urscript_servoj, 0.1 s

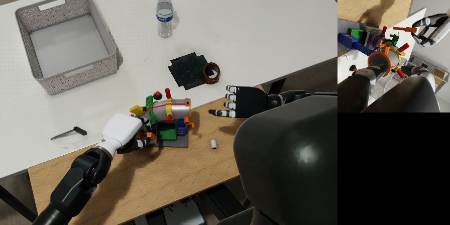R joints -59 -68 78 -19 -54 2 -34, 393 -108 227, 35 81 -46, -14 54 83, 20, tips -21 55 216, -14 92 210, -21 60 145, -42 70 137, -64 81 133. L joints -47 50 -47 -18 8 8 -19, 411 70 182, -18 -76 -63, 85 -44 29, 13, tips 25 100 183, 18 136 181, 26 99 132, 45 106 120, 66 117 112. Camera -4 184 1107, 44 -18 -88, -38 -93 0
servoj([-1.0244, -1.1884, 1.3571, -0.3274, -0.9401, 0.0318, -0.5853]) # right
rq_move(205) # right
set_thumb([-0.021, 0.055, 0.216]) # right
set_index([-0.014, 0.092, 0.210]) # right
set_middle([-0.021, 0.060, 0.145]) # right
set_ring([-0.042, 0.070, 0.137]) # right
set_little([-0.064, 0.081, 0.133]) # right
servoj([-0.8189, 0.8741, -0.8126, -0.3216, 0.1372, 0.1311, -0.3292]) # left
rq_move(224) # left
set_thumb([0.025, 0.100, 0.183]) # left
set_index([0.018, 0.136, 0.181]) # left
set_middle([0.026, 0.099, 0.132]) # left
set_ring([0.045, 0.106, 0.120]) # left
set_little([0.066, 0.117, 0.112]) # left

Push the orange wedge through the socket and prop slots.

servoj([-0.9697, -1.1805, 1.3297, -0.3013, -0.7973, -0.0100, -0.5869]) # right
rq_move(182) # right
set_thumb([-0.021, 0.056, 0.216]) # right
servoj([-0.8194, 0.8872, -0.8553, -0.3665, 0.2972, 0.1191, -0.3045]) # left
rq_move(255) # left
